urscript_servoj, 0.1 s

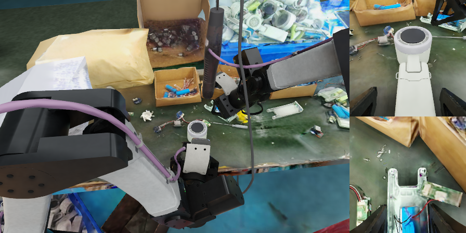R joints 23 124 76 -11 -16 -16, 436 -70 29, 35 46 -82, 71 -70 -9, 42. L joints -75 118 46 16 -65 -51, 241 6 46, 93 1 -36, -1 -100 -5, 62. Camera -81 4 569, 66 10 -75, 9 -99 -4
servoj([0.4059, 2.1576, 1.3179, -0.1871, -0.2822, -0.2806]) # right
rq_move(136) # right
servoj([-1.3053, 2.0649, 0.8037, 0.2718, -1.1278, -0.8923]) # left
rq_move(78) # left

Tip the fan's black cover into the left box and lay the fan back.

servoj([0.4208, 2.1941, 1.3326, -0.1258, -0.2687, -0.2636]) # right
rq_move(255) # right
servoj([-1.3005, 2.1380, 0.8142, 0.3662, -1.1198, -0.8874]) # left
